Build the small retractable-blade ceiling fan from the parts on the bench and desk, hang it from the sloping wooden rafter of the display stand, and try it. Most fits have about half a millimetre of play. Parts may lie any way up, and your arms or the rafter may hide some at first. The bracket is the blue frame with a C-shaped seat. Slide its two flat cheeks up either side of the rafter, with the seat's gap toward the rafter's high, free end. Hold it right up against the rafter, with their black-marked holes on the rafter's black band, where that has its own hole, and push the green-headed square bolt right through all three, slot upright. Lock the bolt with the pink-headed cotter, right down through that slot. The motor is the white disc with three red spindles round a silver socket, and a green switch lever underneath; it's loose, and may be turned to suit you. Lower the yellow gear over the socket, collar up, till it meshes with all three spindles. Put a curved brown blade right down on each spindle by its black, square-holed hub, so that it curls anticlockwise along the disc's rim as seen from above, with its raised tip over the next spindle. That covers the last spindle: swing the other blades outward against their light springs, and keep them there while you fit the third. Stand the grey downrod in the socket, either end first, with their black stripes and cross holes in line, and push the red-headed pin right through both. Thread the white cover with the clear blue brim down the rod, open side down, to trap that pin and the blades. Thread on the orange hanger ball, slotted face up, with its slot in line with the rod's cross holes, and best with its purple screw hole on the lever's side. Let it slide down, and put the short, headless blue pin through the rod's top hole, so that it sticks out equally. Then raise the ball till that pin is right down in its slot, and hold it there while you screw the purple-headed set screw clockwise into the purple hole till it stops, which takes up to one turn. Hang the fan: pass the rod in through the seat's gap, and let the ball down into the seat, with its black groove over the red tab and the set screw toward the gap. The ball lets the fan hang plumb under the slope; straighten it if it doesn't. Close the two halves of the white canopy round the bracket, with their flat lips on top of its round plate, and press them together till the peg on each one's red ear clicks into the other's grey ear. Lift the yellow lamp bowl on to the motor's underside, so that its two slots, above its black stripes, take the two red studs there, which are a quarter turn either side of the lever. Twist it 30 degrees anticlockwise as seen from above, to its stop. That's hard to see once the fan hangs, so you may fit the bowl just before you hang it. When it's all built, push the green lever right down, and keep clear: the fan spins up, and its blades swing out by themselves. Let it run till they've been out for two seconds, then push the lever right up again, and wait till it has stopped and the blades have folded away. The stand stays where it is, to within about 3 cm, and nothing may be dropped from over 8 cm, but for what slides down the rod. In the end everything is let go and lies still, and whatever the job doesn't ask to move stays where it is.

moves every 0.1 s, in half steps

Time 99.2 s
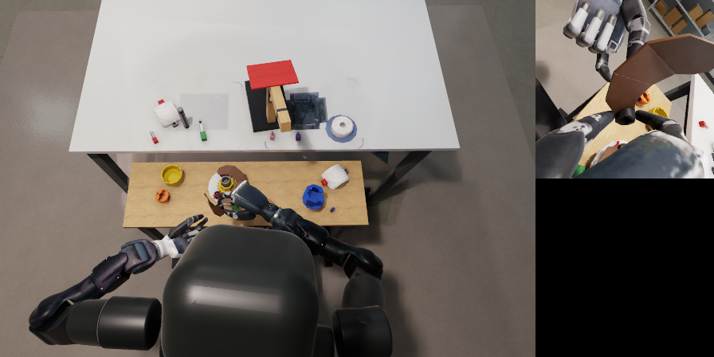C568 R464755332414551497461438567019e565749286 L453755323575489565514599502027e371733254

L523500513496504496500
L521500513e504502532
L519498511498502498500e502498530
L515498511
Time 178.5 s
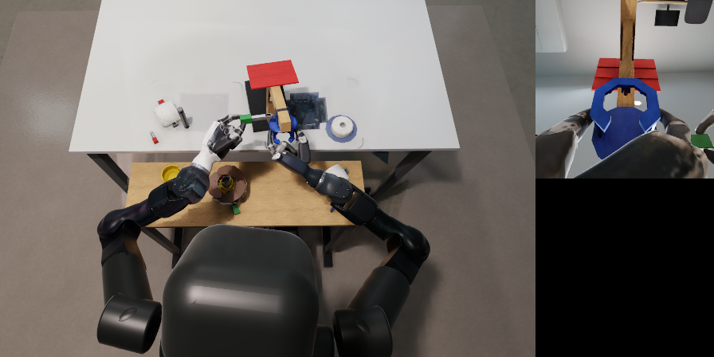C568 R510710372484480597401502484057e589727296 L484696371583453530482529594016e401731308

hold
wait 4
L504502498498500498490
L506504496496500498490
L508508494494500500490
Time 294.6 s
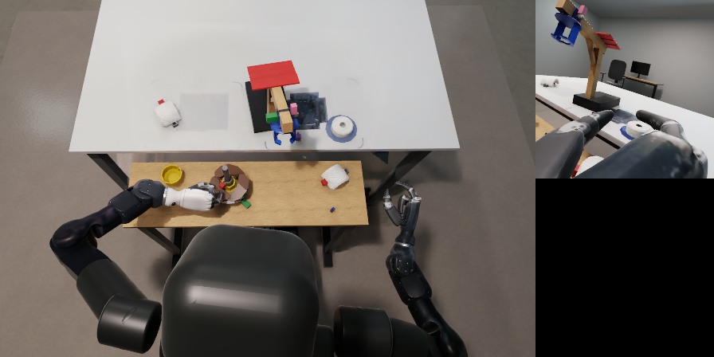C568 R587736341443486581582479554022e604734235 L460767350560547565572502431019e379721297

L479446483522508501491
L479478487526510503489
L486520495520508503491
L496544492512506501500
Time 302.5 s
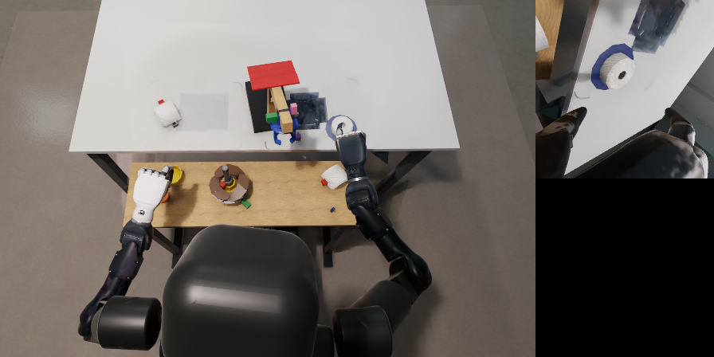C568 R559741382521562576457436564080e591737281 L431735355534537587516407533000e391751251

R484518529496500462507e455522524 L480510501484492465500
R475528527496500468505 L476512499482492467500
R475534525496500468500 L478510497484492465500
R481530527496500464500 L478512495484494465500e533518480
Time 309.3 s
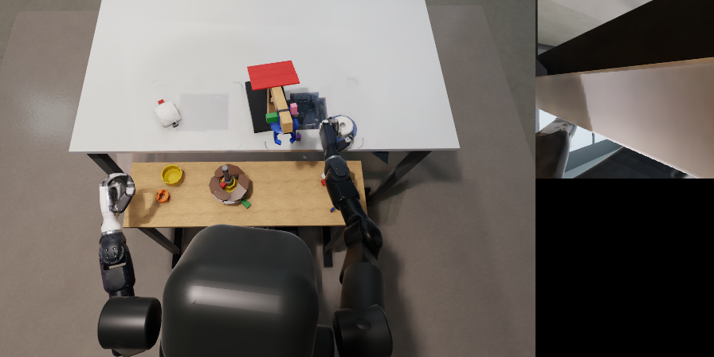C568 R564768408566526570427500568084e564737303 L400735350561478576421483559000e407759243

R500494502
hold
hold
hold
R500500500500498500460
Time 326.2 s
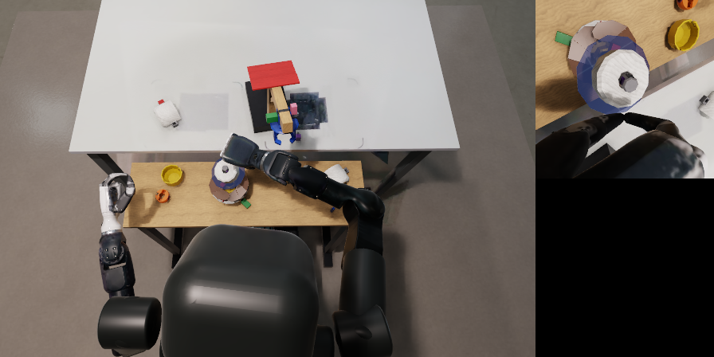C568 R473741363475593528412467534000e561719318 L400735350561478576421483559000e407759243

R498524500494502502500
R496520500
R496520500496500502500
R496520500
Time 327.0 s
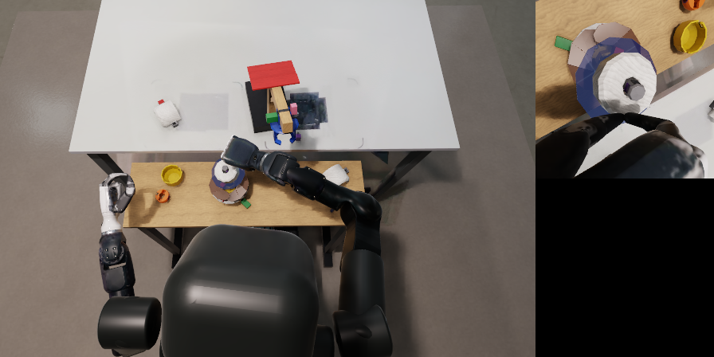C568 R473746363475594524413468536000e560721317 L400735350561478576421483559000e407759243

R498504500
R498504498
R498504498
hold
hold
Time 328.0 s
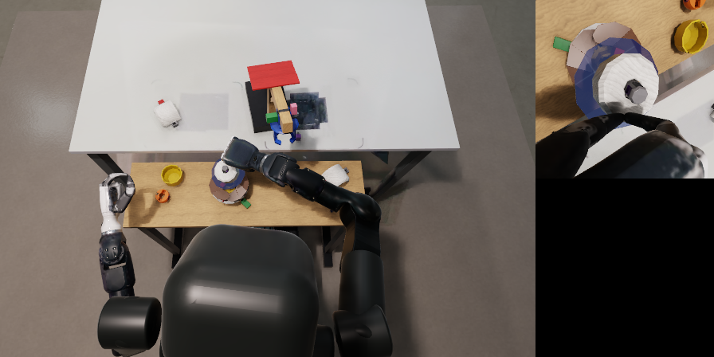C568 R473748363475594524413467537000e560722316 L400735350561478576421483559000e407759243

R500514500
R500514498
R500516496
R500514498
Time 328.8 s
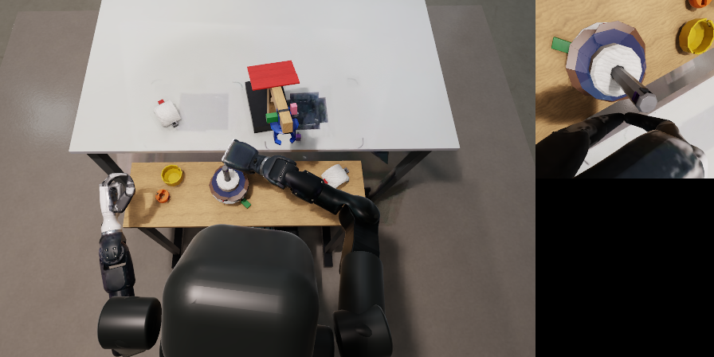C568 R473752363475594524413467537000e559724315 L400735350561478576421483559000e407759243

R504470504
R502466504
R500470502
R502470504
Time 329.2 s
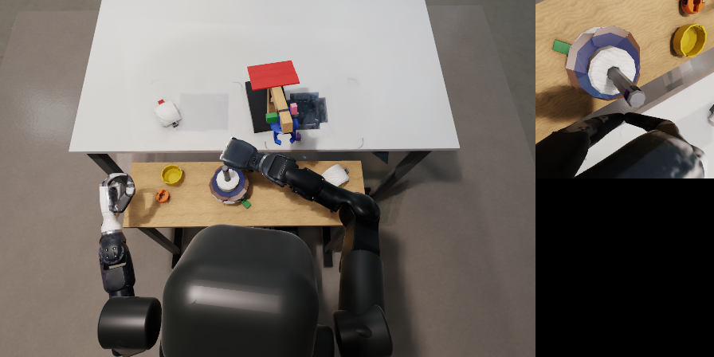C568 R472747363474594523413467536000e559722317 L400735350561478576421483559000e407759243

R502480506
R504488506
R504496502
R504496502
R502496502
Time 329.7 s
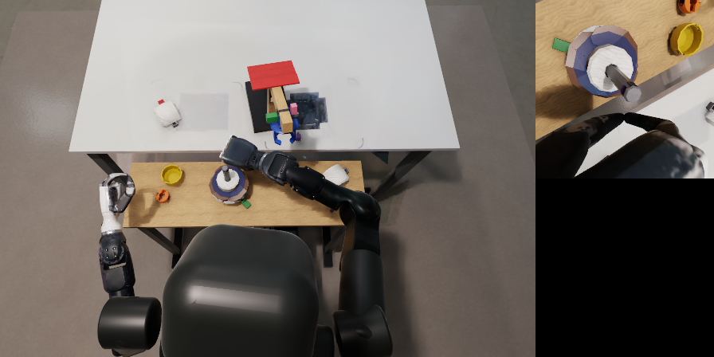C568 R472746363474594524413467535000e559721317 L400735350561478576421483559000e407759243

R502496502
R502496502
hold
hold
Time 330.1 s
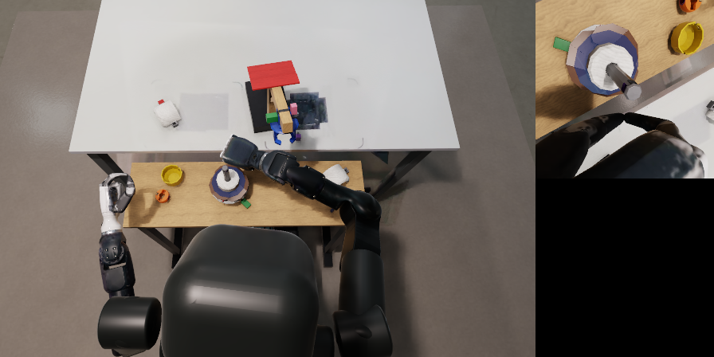C568 R472745363474594524413467536000e560721317 L400735350561478576421483559000e407758243

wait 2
R503476490498506508500 L505508490499504514514
R509450481497510516500 L513516481497510528508
R522448463497512524500 L513516475496514534505
R537464450495516528500 L509514474492514534500
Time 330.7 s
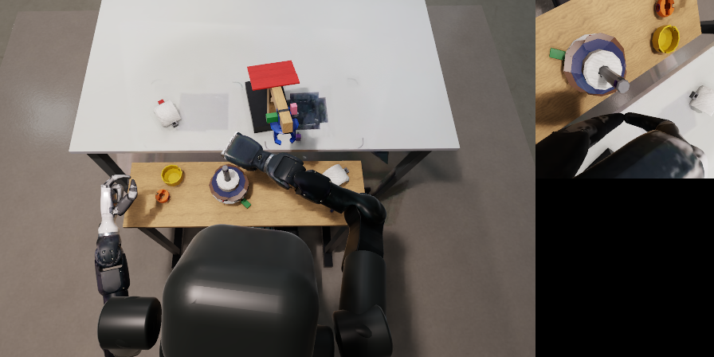C568 R474735359464590525420456542000e563723315 L402737348569490572429471564004e403757240

R534488460495512520500 L505508480493508524500
R540498460493512520500 L507504480495510524508
R548492455493516526500e526576425 L513504475496512530508
R538498464495512520500e510572431 L507502480497510524505
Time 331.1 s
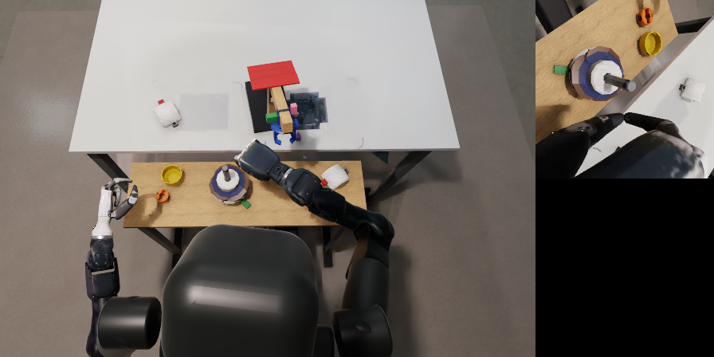C568 R482729352453583528433445550000e570732305 L403738344573505568439461569009e397753237

R538512456491512521500 L507502480497510524508
R545504448491516526500 L511504479496512530508
R536502462495512520500e500562424 L509502483495510522505
R544508466495514522500e493568410 L507502484495510524508
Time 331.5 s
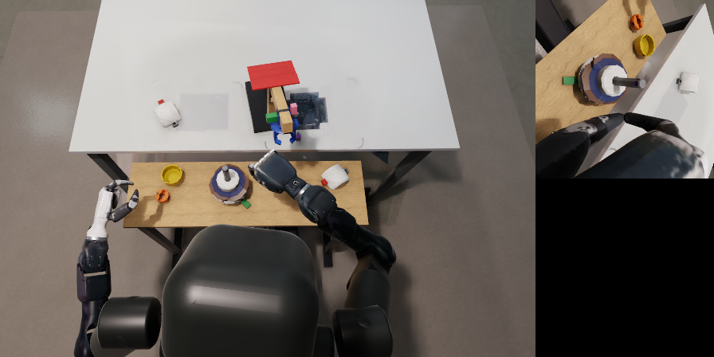C568 R490728346444577531446438557000e572742292 L405738342575518563450454573015e392749235

R550506459492516530500 L511506481496514530508
R532510464493510522500 L507502486497510522505
R540512470493512520500e487548411 L507502488495510522508
R554504467493518528500e482552393 L511506485494512530508
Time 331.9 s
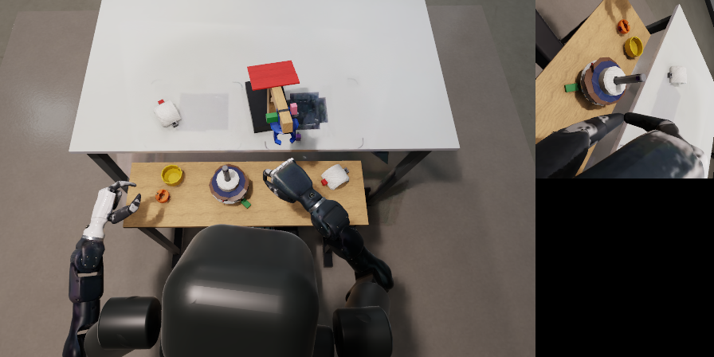C568 R498726341435567535463431562000e572751277 L407738339575533557464448577022e386746234

R564510459490520537500 L511508485494516536510
R564516459490518537500 L509508485494516536508
R572518468490520535500 L509510487494516536510
R573518470490520533500e482522385 L511508489494516538508
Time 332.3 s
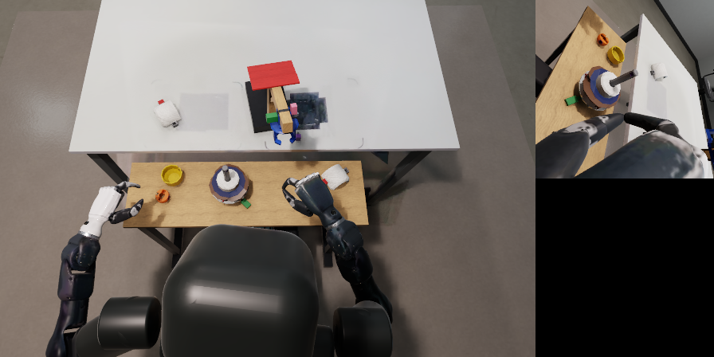C568 R511726335424550541489428568000e571757256 L408740337570553549485445582032e379740235

R575520476492522532500e476516393 L512510491494516536510
R573518480492522536500 L510510495496516536509
R573526484490520535500 L508514498496514536511
R578524490490522533500 L510514501496514536508
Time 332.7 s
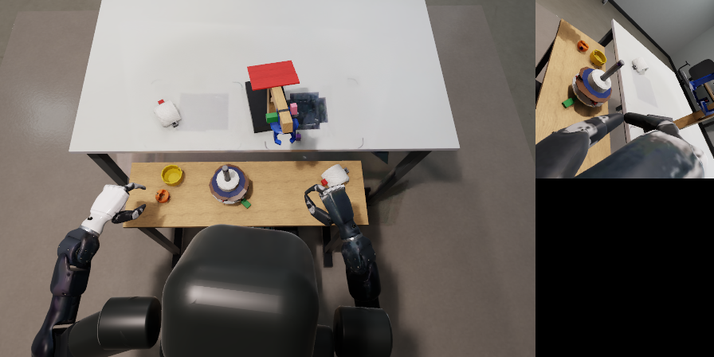C568 R525727332420533550516431570000e569758240 L410744336558571540507447585042e374734238

R548520493493514518500 L508506502497510522505
R546518496493512518500 L508506504497510520508
R560514499495514528500 L506514506495512528508
R550514501495514520500 L508508506497510522506e477476523
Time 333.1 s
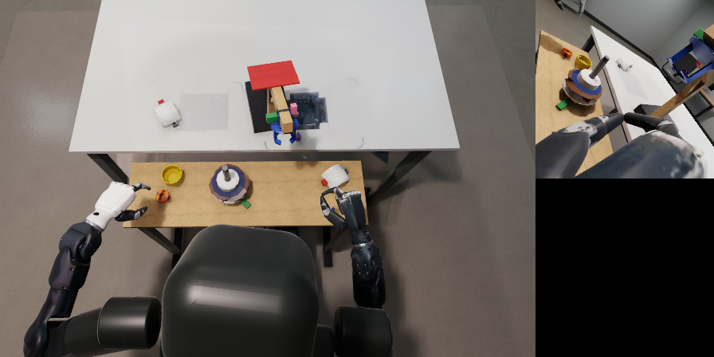C568 R536728332420522556532437571000e568758234 L411747337548581534521452585049e370731242

R548518501495514518500 L506506508499510522508e479476525
R560514505495516526500 L504516508497512528508
R554516505495514522500 L506512508497510520505
R552516505495514520500 L507510512499510520506
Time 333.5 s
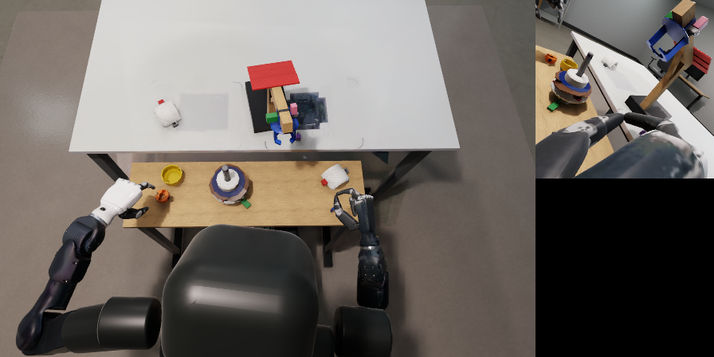C568 R546730333423512562547445569000e566758231 L412750338537588529533458584054e368728247

R563514509497516524500 L505518512497510526506
R561514509497516522500 L509514510497510522505
R557514511497514520500 L509512514499510520500
R565512515497514522500 L505518516499510524500
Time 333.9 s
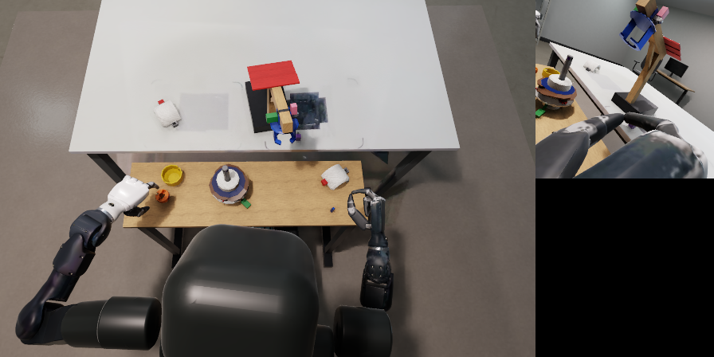C568 R558732335428502569562456565000e565758230 L413754340524594526544466583057e367727252

R567512516497514520500 L505518516497510524500
R567510518497514520500 L507518516497510522500e494488538
R569510518497514522500 L507522518499512522500e496488540
R573510520497514522500 L503526520497510524500
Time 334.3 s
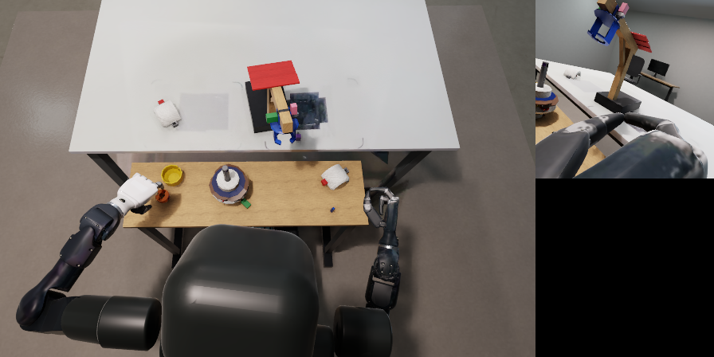C568 R571734339435492575573468560000e566758233 L414760342510597522555476580057e366726259

R575508516497514520500 L501528522497510524500
R577506512497512516500 L505528522499512522500
R579506510497512516500 L505532522497510522500
R548504507497506510500 L507520514497506512500
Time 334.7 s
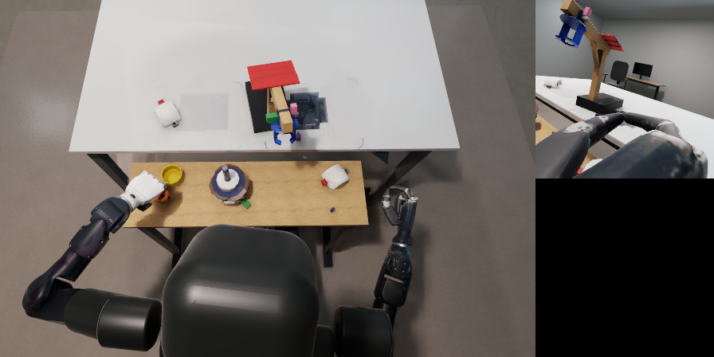C568 R586735341443485581581479554000e569758235 L413766345495598520562487577057e368726266

R516502505 L507528520499508514500e504494534
L501542524499510520500e506494540
L499542524497510520500
L499530522501506512500
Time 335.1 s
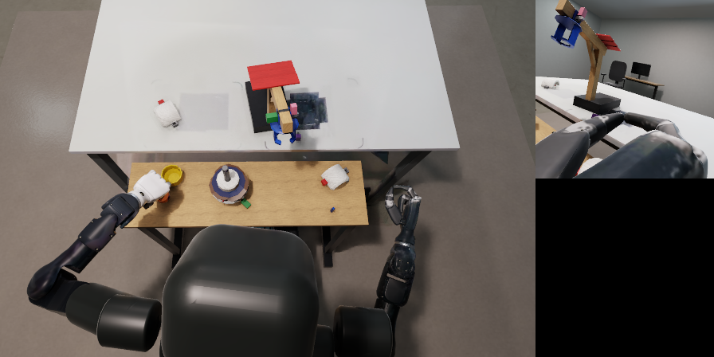C568 R587735341443485581582480554000e570757236 L412773349484597519567496574057e369726272

L503526516500504506500
L502526506e503496514
L502522504500502502500e499490512
L496516506500502504500
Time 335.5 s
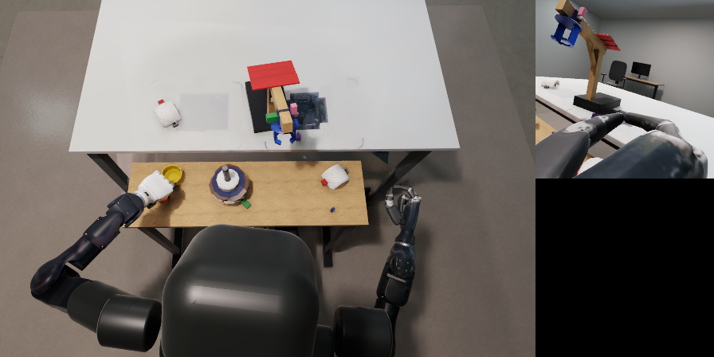C568 R587735341443485581582480554000e570757236 L413778350482597519569498573057e370726274

L494512508
L496512508500502504500
L498514504
L502514502
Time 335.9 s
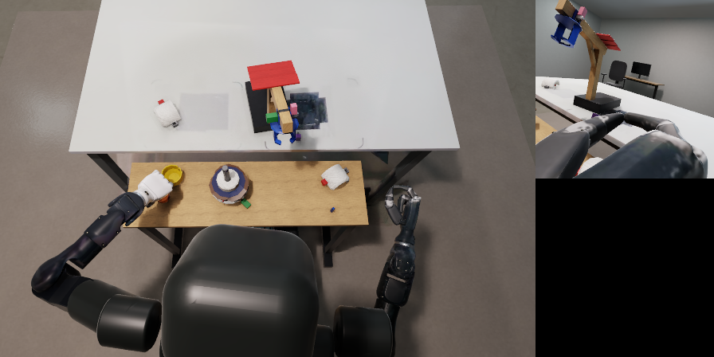C568 R587735341443486581582480554000e570757236 L411781351480596519569500573057e370726275

L504508500e498492508
L504504500e496490508
hold
L500496504
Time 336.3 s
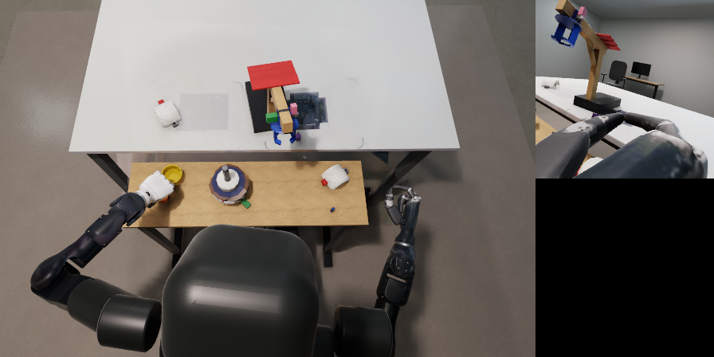C568 R587735341443486581582480554000e570757236 L412782351480596519570500572057e370726276

hold
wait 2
L496508502
L490516503500502502500
L492514500
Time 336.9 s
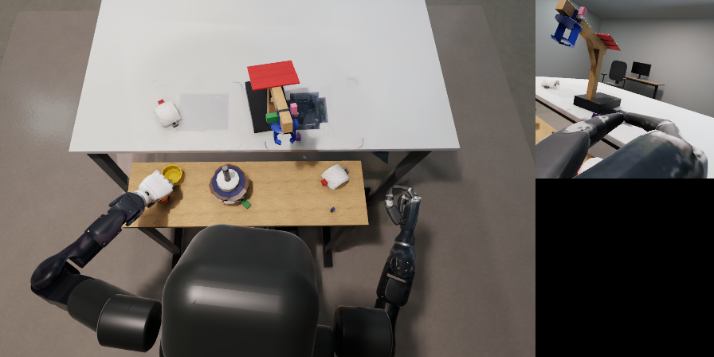C568 R587735341443486581582480554000e570757236 L411783352480596520569500572057e370726276

L496512498
L498514500
L500518500e498494506
L504520498e500494508
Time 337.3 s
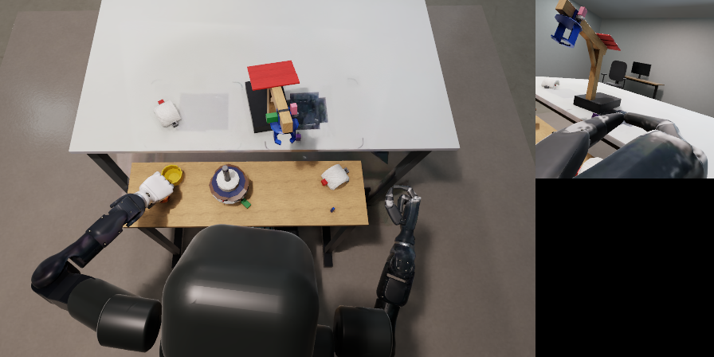C568 R587735341443486581582480554000e570757236 L411786352480596519570500571057e370726276

L504510502500502500500
L498506506
L496510504
L498510500
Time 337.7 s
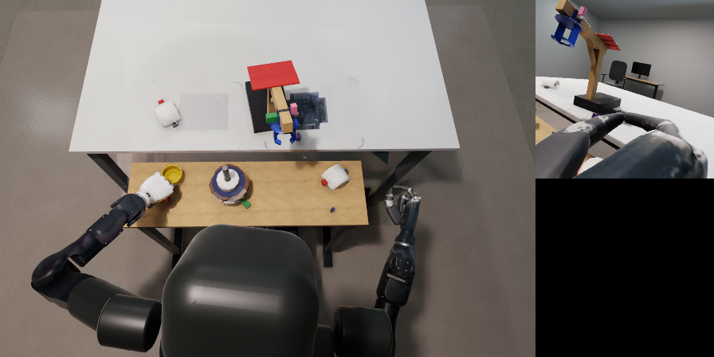C568 R587735341443486581582480554000e570757236 L410787352480596520570500572058e370725277

L500506498
L502502498
hold
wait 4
L502502500500500500460
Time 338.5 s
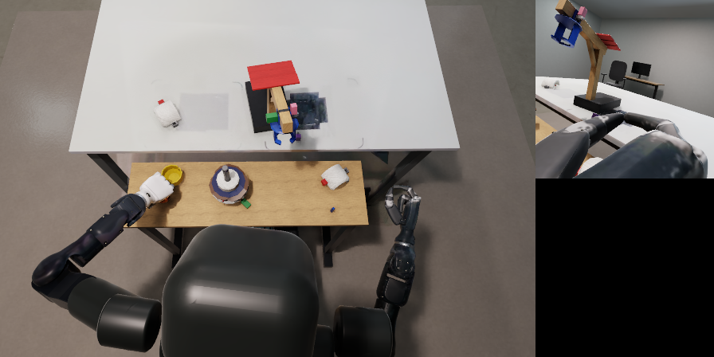C568 R587735341443486581582480554000e570757236 L410787353480596520570500571052e371726277

L502500500500500500460
L500500500500500500460
L500500500500500500460
L500500500500500500460
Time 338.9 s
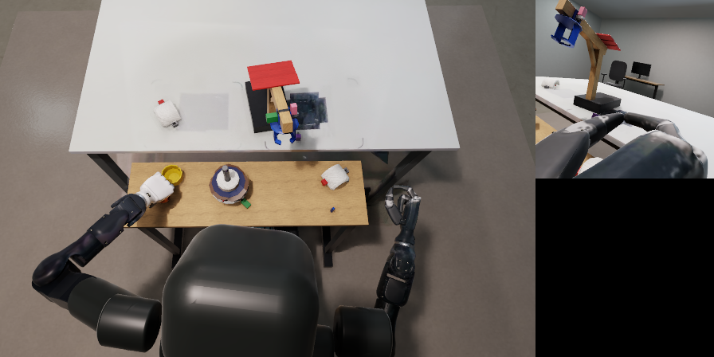C568 R587735341443486581582480554000e570757236 L410787353480596520570500571046e370725277

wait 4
L500480500
L500460500
L512432505502504496490
L525408517504508494490
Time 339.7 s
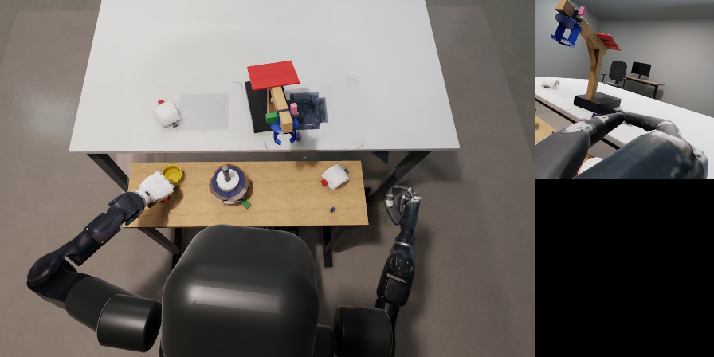C568 R587735341443486581582480554000e570757236 L413781351482597518571500570046e369723278

L546402530506510494490
L560404539508512494490
L574408544508512492490
L583412546508512492490e522476569
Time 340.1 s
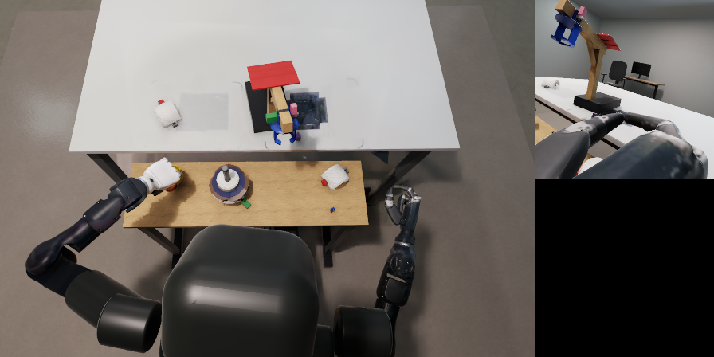C568 R587735341443486581582480554000e570757236 L423765356488597520575496566046e370718286

L586414543508514494490e528474573
L586414541506514496490
L590414535506516496490
L596412529506518496490
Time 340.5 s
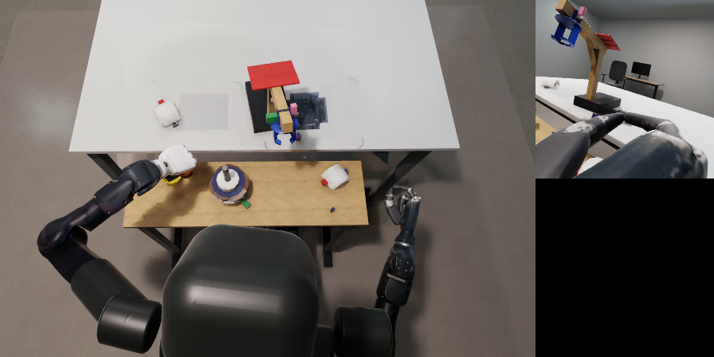C568 R587735341443486581582480554000e570757236 L438752362492597521580494559046e377714299

L597412519506518496490
L597412513506520498490
L596414499506522502490
L594414491504524504490e550440569
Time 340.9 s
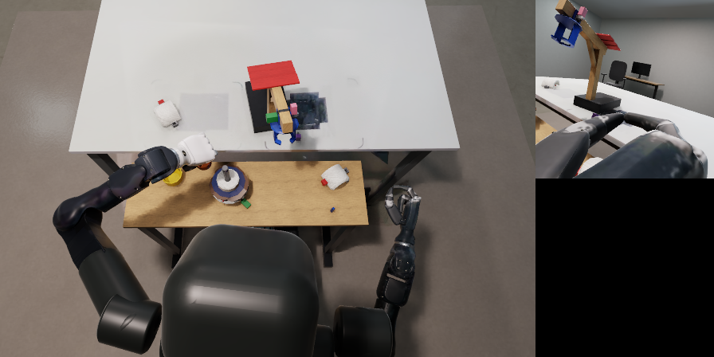C568 R587735341443486581582480554000e570757236 L455738362494597522587494548046e385709311

L582442490504522506490e543442558
L558466499506518508490
L544486498504514508490
L534494496502512508490
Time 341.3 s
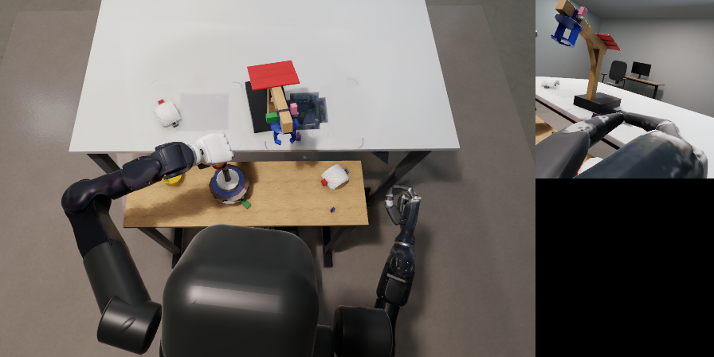C568 R587735341443486581582480554000e570757236 L466733360492597525593498537046e392703318

L526498495500510506490e515470519
L512502499e503472510
L502504504
L494508508
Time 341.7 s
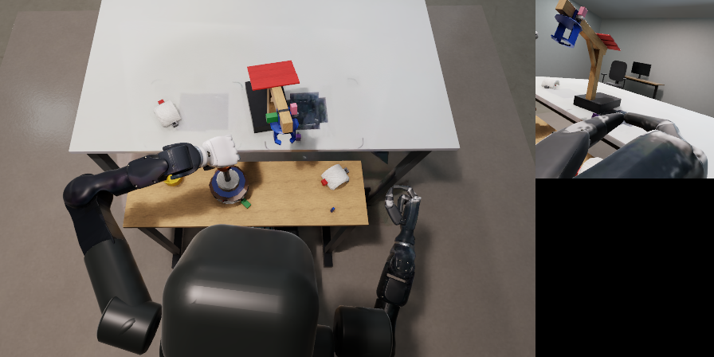C568 R587735341443486581582480554000e570757236 L469734359491596525594500533046e393700320

L496512506502496498490
L496514502
L496516498e494496496
L496510500e496492500
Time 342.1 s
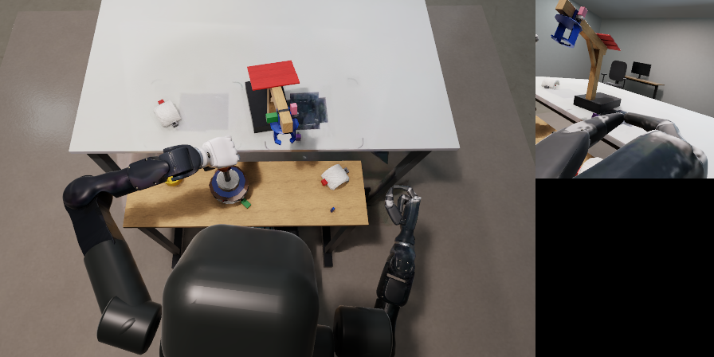C568 R587735341443486581582480554000e570757236 L468737359491596525594499535046e393701320

L494502502
L498494504
L500496502
L500496502
L500496504
L500496502
hold
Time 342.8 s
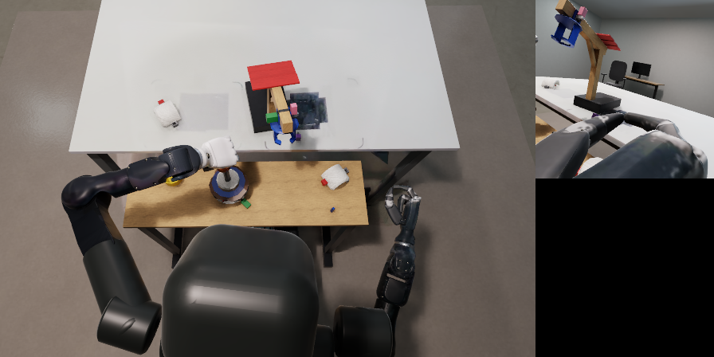C568 R587735341443486581582480554000e570757236 L468737360491596525594499535046e392700320

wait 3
L504502502500502502490
L510506505
L508504504
L506504500
L502504498
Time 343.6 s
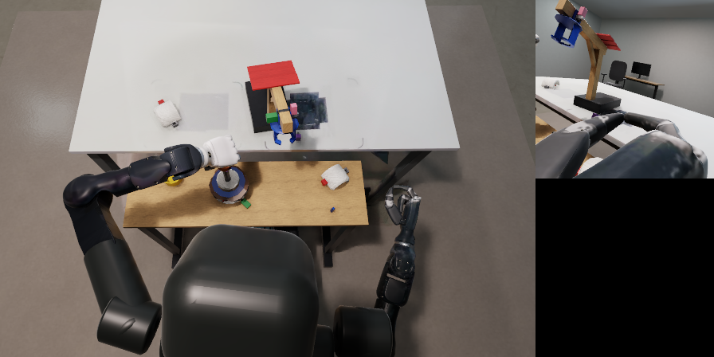C568 R587735341443486581582480554000e570757236 L469737360491596526594499535046e393700320

L502504498
hold
hold
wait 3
L496506498500502500490
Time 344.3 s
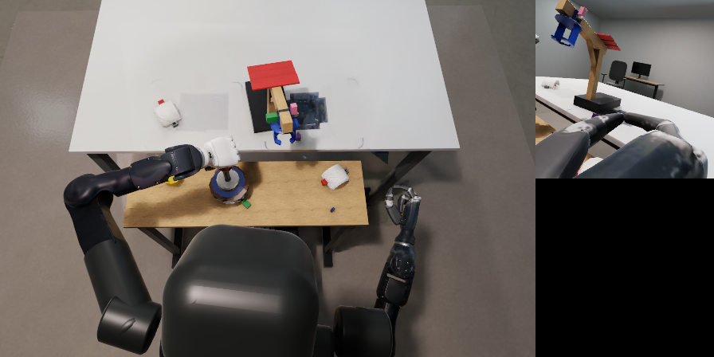C568 R587735341443486581582480554000e570757236 L469738360491596526594500534046e393700320

L494510496500504500490
L492508496
L494510498
L498508500
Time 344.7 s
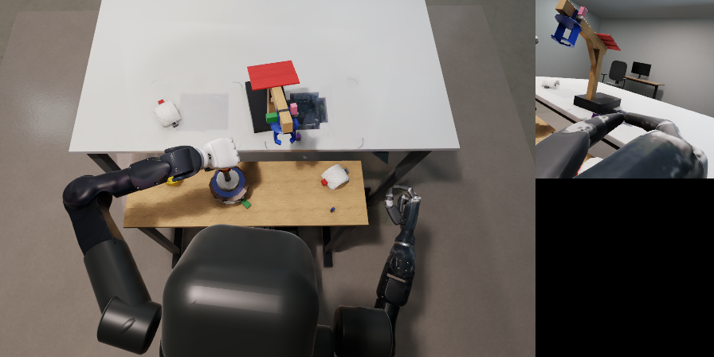C568 R587736341443486581582480554000e570757236 L469739360492596527595499532046e393701320

L500508500
L498508500
L500508500
L500510498
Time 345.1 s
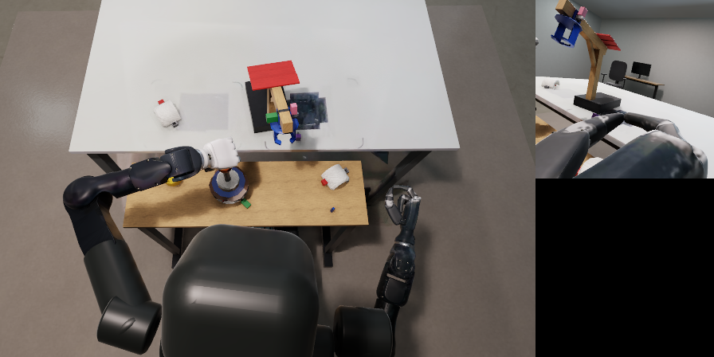C568 R587735341443486581582480554000e570757236 L468740360491596527595500533046e393701320

L500510498
L500512498
L500510500
L500506498
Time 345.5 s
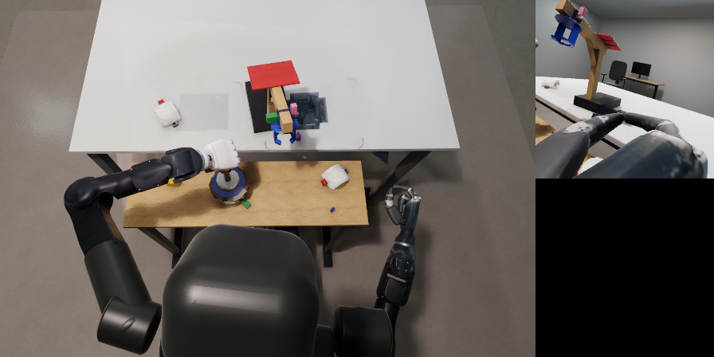C568 R587735341443486581582480554000e570757236 L469741360491596527595500533046e393702319

hold
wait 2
L498508500
L498514500
L498514500
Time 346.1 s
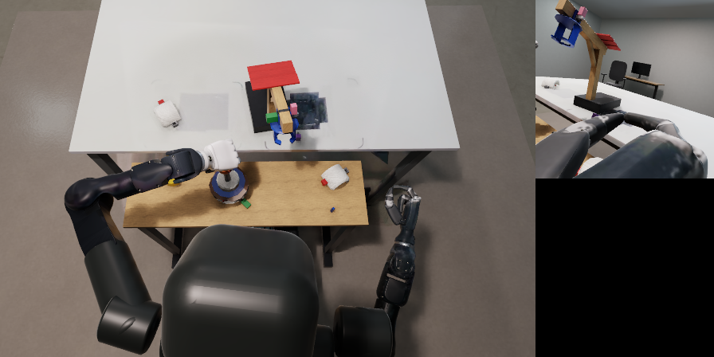C568 R587735341443486581582480554000e570757236 L468742360491596527595499533046e393703319

L498514498
L500514498
L502514498
L502510498
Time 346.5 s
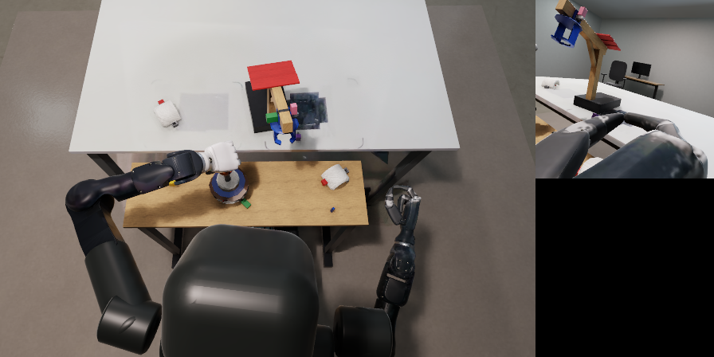C568 R587735341443486581582480554000e570757236 L468745360491596526595500533046e393704319

L500504498
hold
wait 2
L500500500500500500519
L500500500500500500519
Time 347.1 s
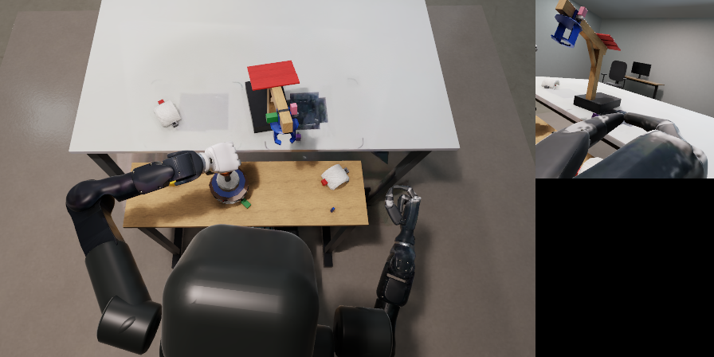C568 R587736341443486581582480554000e570757236 L468745359491596526595500532048e393705319

L500500500500500500515
L500500500500500500505
hold
hold
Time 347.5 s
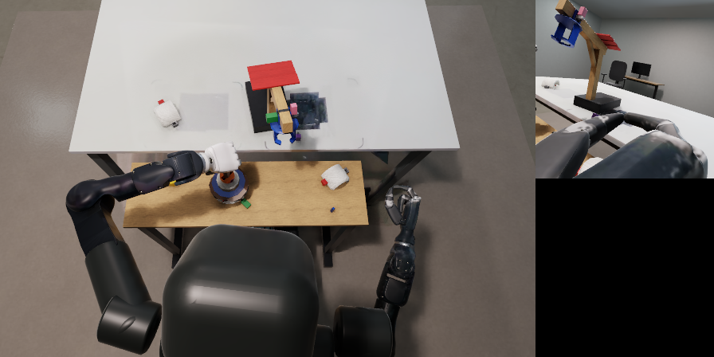C568 R587735341443486581582480554000e570757236 L468745359491596526595500532052e393704319

hold
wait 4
L502482496
L503462490
L525448485494496494500
